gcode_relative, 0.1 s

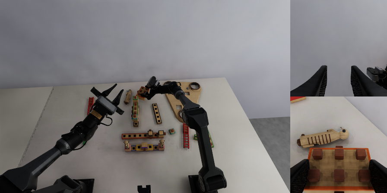R 578 -33 89, 35 79 -51, 90 -43 -3, 77. L 339 84 391, 81 -56 15, -36 -69 -62, 31. Camera -96 -35 887, 62 0 -79, -3 -100 -3

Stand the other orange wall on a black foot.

T1 G91 G1 X1.4 Y3.1 Z13.0 A0.5 B0.7 C-0.7 S35.6
T2 G91 G1 X-0.1 Y-2.5 Z-14.8 A1.1 B2.1 C0.9 S30.4
